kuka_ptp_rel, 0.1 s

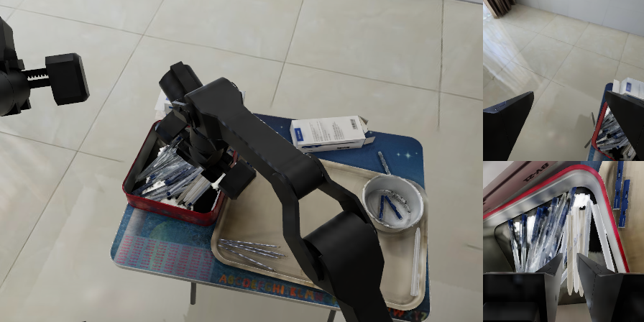R joints 44 137 121 -60 0 73, 373 136 42, 17 17 -97, -46 -86 -23, 16. L joints 22 71 75 -45 -2 0, 329 365 273, 68 31 -66, 39 -92 -2, 86. Camera -31 -9 719, 54 9 -84, 17 -98 0

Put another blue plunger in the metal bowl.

R: PTP_REL {A1 -0.49, A2 0.37, A3 3.69, A4 -3.76, A5 0.22, A6 -2.07}
R: GRIP(17.4)
